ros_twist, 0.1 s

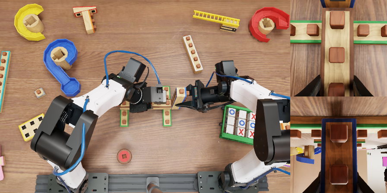R 278 -93 82, 0 87 -49, -100 0 0, 31. L 278 7 44, -1 -51 -86, -100 0 2, 31. Camera 26 42 910, 31 -2 -95, -1 -100 2

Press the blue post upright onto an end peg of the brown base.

right_twist: {linear: {x: 0.000, y: 0.000, z: 0.000}, angular: {x: 0.00, y: 0.00, z: 0.00}}
right_gripper: {position: 0.000}
left_twist: {linear: {x: 0.004, y: 0.000, z: 0.000}, angular: {x: 0.00, y: 0.00, z: 0.04}}
left_gripper: {position: 0.000}
